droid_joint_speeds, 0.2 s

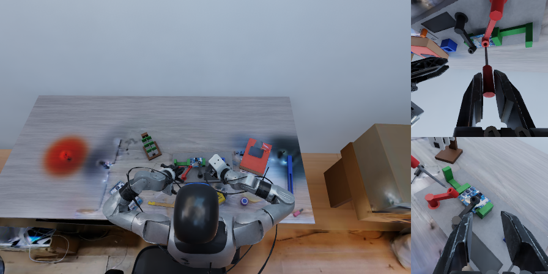R joints -46 -56 50 -32 71 33 -21, 299 -21 111, 61 60 -52, 73 -68 7, 32. L joints -36 71 -15 -36 55 -54 -50, 268 99 137, 59 -40 -70, 43 89 -14, 12. Camera -99 -28 1049, 50 3 -87, 2 -100 -2

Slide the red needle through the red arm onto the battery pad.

[0.00, 0.00, 0.00, 0.00, 0.00, 0.00, 0.00, 0.61, -0.07, -0.10, -0.11, 0.04, 0.05, 0.00, -0.06, 1.00]
